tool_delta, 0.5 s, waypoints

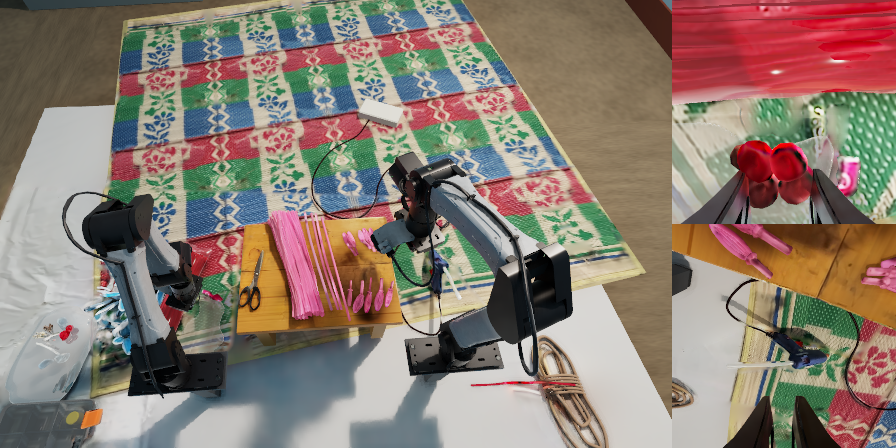R 162 781 399, 0 100 -1, -41 1 91, 13. L -455 1097 387, -24 97 6, 26 1 97, 31. Camera 1186, -1 86 51, 100 1 0

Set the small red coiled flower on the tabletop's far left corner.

R500500500500500500499 L514545326504500485496
